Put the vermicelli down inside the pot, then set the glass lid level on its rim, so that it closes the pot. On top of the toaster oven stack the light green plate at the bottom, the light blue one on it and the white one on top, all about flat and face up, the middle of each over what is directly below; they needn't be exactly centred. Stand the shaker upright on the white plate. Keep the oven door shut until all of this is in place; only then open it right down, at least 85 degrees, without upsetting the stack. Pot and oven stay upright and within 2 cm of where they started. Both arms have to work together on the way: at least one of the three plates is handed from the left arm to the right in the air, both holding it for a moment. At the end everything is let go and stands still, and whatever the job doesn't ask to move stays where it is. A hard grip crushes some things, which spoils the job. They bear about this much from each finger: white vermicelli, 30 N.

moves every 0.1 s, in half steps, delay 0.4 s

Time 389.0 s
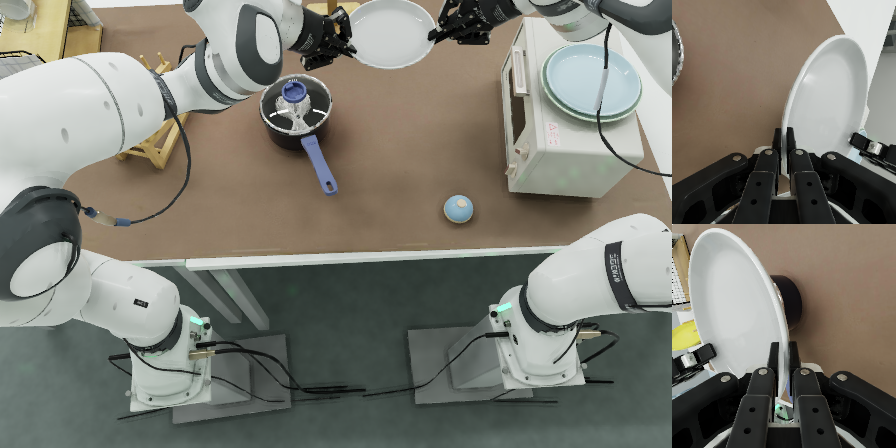C566 R546674427433572516571569486010e621606304 L509677422563569534561428533007e412607302

R498494492 L490490494
R498490492 L480480489
R498490492 L453460479
R498490492 L427442470
R514490488 L381436465
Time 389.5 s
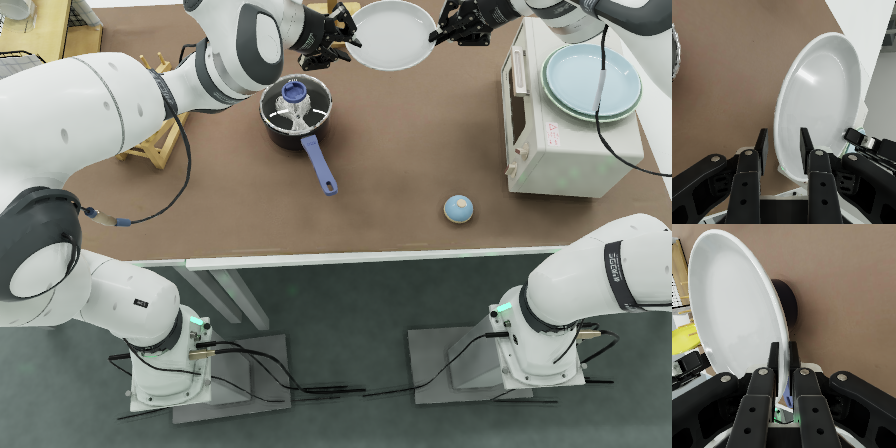C566 R547676428434573516572568486010e621606305 L510676422564569534561428533032e411607301

R530490485500502500491 L347436460
R569492478500508500491 L321444459
R599494471500514500491 L313450459
R639498456498520502491 L331460461
R664498442498524502491 L355468466
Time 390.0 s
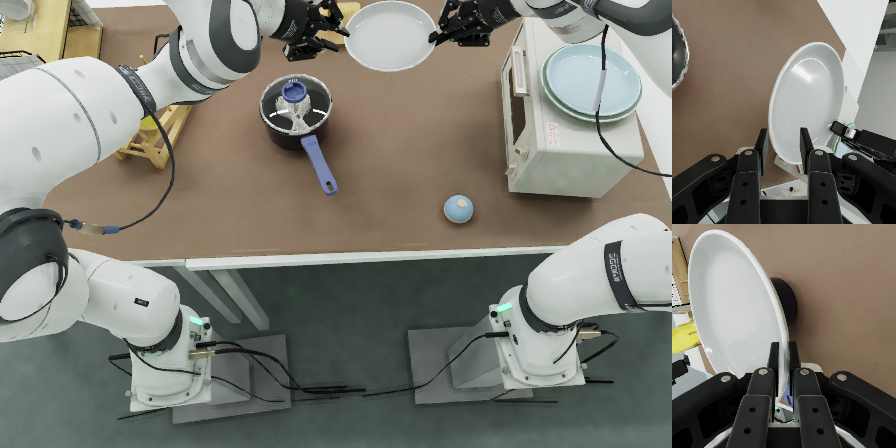C566 R547676428434573516572568486010e621606304 L501666420565568534559427533032e408608293

R680498433498528504491 L393482473
R682498429500530504491 L423492480
R682498429500530504491 L454504487502504504500
R678500431500530502491 L474510493502504504500
R676500435500530502491 L484514496
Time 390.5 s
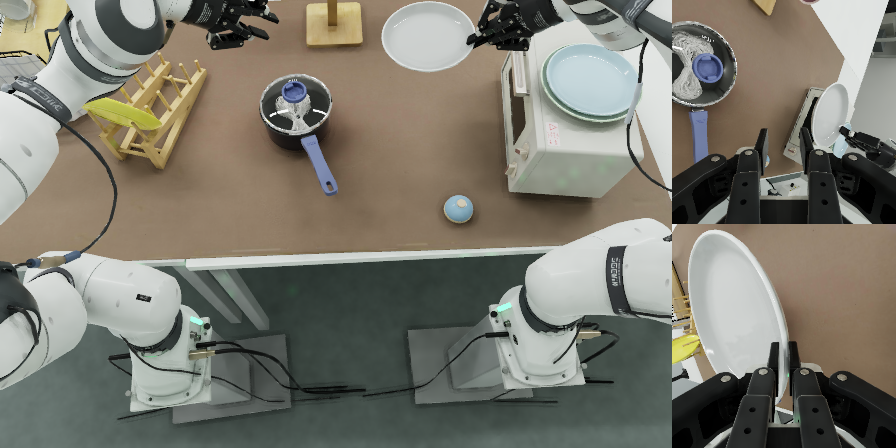C566 R569675425437575522571566477010e624609294 L471654415565568535559427534032e401611276

R676502439500530502491 L488514496
R672502445500528502491 L488514498
R670502447500528502491 L488514498
R649500454502522502491 L488512498
R633496462504518500491 L490508498
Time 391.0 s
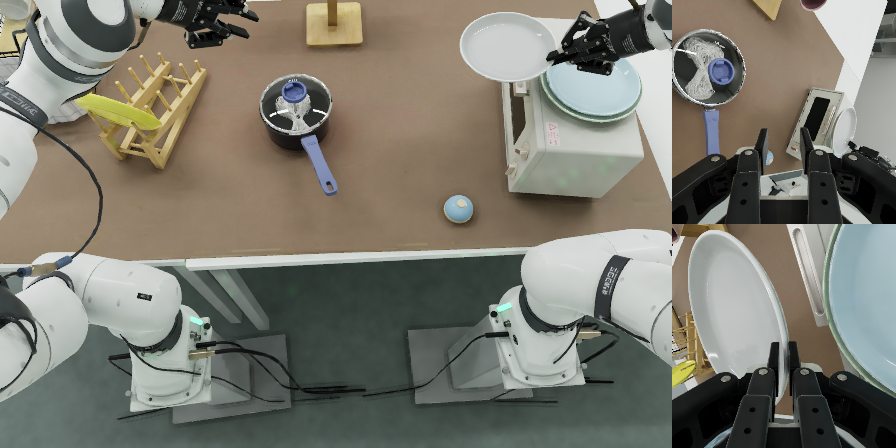C566 R606675414443576533566566463010e623616276 L465652413565568534559427534032e400613273

R601492473504512500491 L494502498
R577490482504508500491 L498500496
R544492491 L502498496
R524494499 L502498498
R514496502
